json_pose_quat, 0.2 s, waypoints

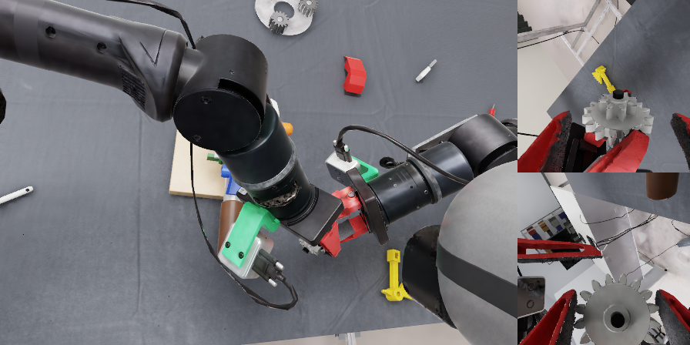R 219 11 255, -32 84 -44, -34 -53 -78, 52. L 224 27 270, -33 -52 -79, 61 52 -60, 69. Camera 153 198 700, 31 -25 -92, -10 -97 24
{"right": {"position": [0.219, 0.011, 0.255], "rotation": [0.478, -0.845, 0.070, 0.229], "gripper": 0.052}, "left": {"position": [0.224, 0.027, 0.270], "rotation": [0.051, -0.371, -0.869, 0.323], "gripper": 0.069}}

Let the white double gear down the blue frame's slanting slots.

{"right": {"gripper": 0.012}, "left": {"position": [0.220, 0.024, 0.266], "rotation": [0.050, -0.371, -0.868, 0.327], "gripper": 0.070}}
